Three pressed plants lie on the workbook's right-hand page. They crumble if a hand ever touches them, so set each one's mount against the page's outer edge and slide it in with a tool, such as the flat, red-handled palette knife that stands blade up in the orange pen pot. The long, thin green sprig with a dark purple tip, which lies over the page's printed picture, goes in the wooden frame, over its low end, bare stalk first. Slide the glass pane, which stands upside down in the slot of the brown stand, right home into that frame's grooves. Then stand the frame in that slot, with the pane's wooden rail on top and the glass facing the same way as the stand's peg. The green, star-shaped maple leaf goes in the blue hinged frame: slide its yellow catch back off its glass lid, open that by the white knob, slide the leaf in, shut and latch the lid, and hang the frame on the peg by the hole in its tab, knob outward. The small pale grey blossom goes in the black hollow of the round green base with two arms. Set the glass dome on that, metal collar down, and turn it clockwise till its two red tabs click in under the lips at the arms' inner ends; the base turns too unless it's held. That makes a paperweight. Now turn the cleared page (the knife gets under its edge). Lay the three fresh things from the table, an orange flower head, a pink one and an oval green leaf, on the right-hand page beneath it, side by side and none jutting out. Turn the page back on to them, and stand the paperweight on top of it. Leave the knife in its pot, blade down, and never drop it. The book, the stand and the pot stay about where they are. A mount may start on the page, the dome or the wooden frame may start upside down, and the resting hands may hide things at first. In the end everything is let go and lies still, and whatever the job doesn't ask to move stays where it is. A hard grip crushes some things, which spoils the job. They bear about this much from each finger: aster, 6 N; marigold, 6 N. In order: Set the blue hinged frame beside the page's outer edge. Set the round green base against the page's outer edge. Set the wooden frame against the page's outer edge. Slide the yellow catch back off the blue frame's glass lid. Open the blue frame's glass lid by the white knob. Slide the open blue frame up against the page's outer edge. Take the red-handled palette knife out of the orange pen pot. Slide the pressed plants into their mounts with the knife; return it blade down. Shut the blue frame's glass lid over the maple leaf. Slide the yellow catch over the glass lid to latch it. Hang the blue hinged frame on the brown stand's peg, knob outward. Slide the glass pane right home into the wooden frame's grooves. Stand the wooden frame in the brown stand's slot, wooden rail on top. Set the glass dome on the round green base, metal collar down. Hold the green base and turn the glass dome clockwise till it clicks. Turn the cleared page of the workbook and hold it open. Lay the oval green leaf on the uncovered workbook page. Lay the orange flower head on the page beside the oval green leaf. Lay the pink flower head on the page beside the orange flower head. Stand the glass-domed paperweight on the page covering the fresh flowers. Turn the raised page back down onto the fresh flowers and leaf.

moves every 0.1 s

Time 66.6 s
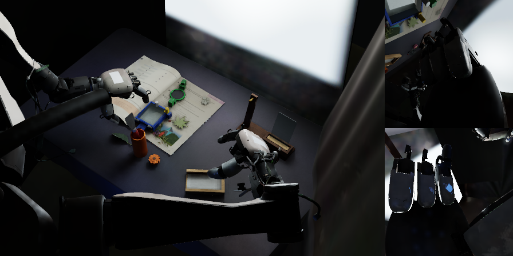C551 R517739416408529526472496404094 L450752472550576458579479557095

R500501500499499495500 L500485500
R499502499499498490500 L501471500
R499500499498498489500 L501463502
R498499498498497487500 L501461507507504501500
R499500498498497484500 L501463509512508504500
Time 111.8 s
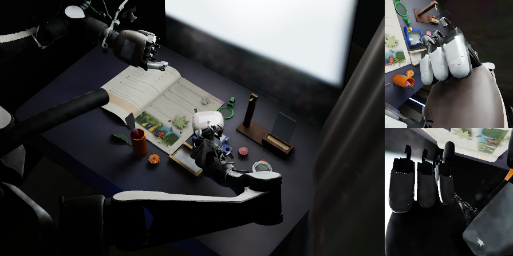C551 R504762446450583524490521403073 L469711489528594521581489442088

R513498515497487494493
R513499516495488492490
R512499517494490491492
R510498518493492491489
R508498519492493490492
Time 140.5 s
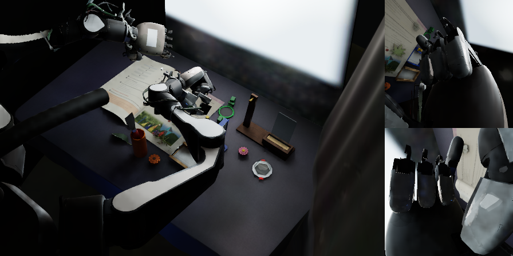C551 R508749473527596493469502405026 L468723503501600499599499511055

R498472497498489503505 L503504511499491503495
R497470498498489503506 L504500507502497501500
R496466496496486502505 L503499502
R496473497498489502505
R495471497499489503505
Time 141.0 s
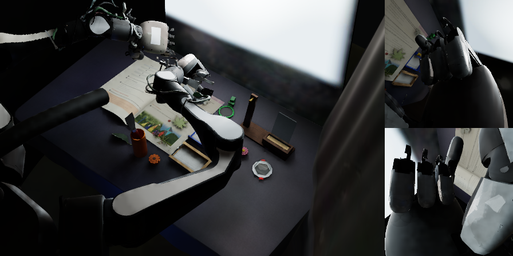C551 R504735472525597493490495401028 L468723505500600500599500517052

R492467495496485503505
R494476497498490503505
R488482496499490503505
R477488490496485502505
R468494485495483503506
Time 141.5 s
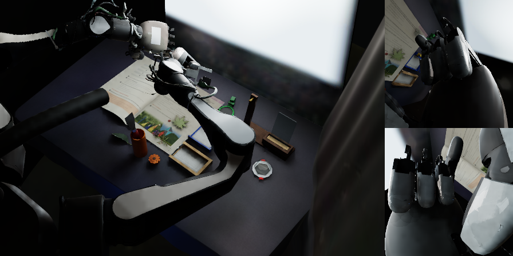C551 R497727468523597491514487402029 L469723505500600500599500517052

R464496486496483503505
R474497490498488503505
R475498490498488503506
R472499488496486502505
R477499490497489502505
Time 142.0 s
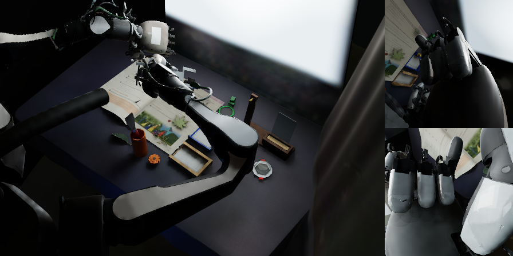C551 R483726462521597490537482409030 L469723505500600500599500517052

R474499490497488502506
R469499488496486502506
R474499490497489503505
R472498491498488502505
R468498489497485502505
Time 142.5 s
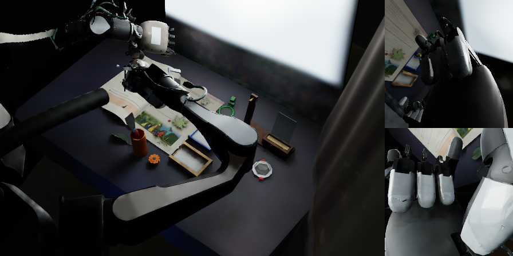C551 R471726458521597488556478420031 L469723505500600500599500517052

R473499490497489502505
R473502491497489502505
R474504491497487502505
R475505490496489503505
R485503495498494502500
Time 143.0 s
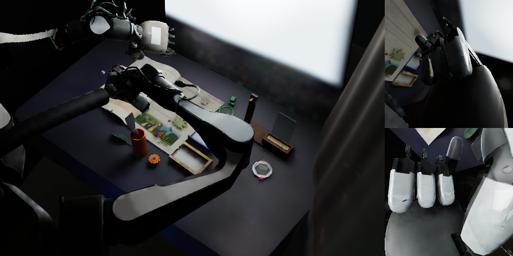C551 R459727453520597487571477433032 L469723505500600500599500517052

R488506496498495501505
R489507496498494500505
R488508495498494501505
R490507497499496501505
R492506497499497501505
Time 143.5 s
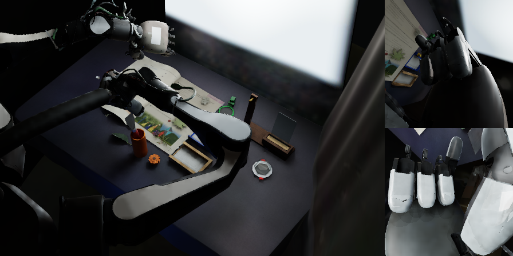C551 R454730451520597487577476440033 L469723505500600500599500517052

R493505498499496500505
R493504498499496500500
R493504498499497501500
R494504498499498501500
R496503499
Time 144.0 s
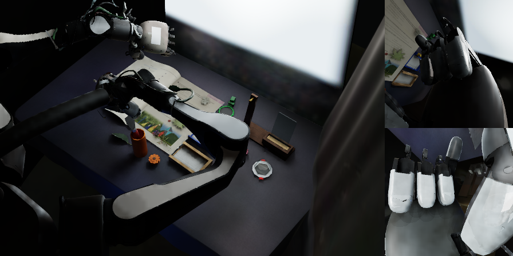C551 R452731450520597487580476445033 L469723505500600500599500517052

R499501500
hold
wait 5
R501507499
R502513498
R502511498
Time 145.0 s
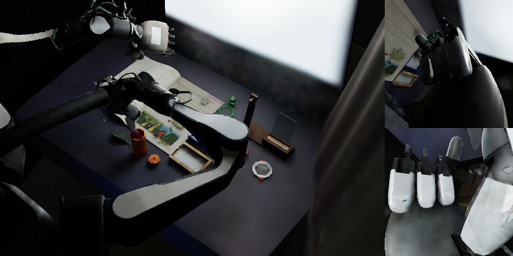C551 R451734450520597487580476445033 L469723505500600500599500517052

R503511498
R504511499
R504510500
R504507499
R504506499
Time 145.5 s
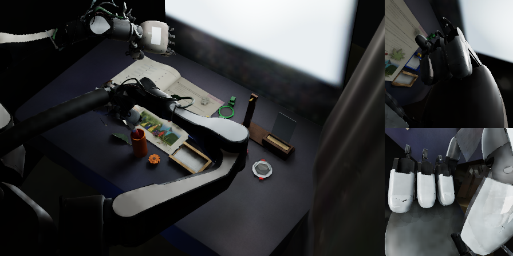C551 R452738449520597486580476446033 L469723505500600500599500517052

R503507500
R503508499
R504509499
R503507499
R503504500500500500464
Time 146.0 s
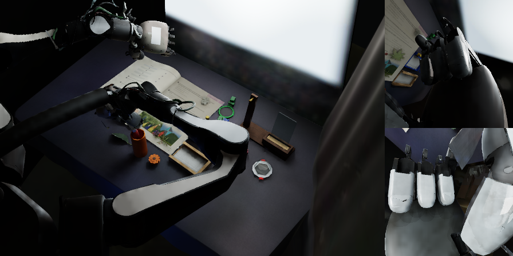C551 R452741449520597487581476446029 L469723505500600500599500517052

R503501500500500500464
R502500500499501500480
R502500500
hold
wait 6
R498486502 L503501497492497499500
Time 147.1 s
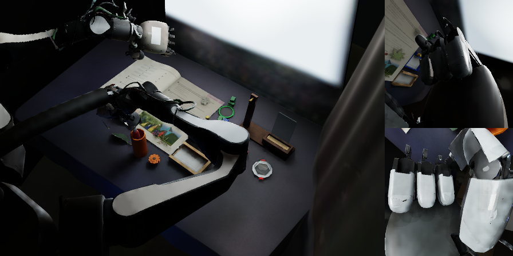C551 R453741449520597486580475446001 L469723505500600498598500518052

R495473504 L505501494485495498500
R493463506 L507500495483494498500
R490460508 L508501494482494498500
R490461507 L508501494483494498500
R490462506 L508502494482494498500
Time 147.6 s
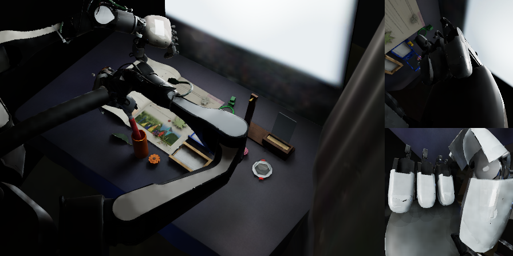C551 R451726451520597484580474445001 L472724502506595469596503529052

R495464507503501503500 L508501494482494498500
R500466507504504505500 L508501494482493498500
R511478507505508509500 L508501494482493498500
R520489507507511512500 L508502494482494498500
R526496505507512514500 L507502494482494498500
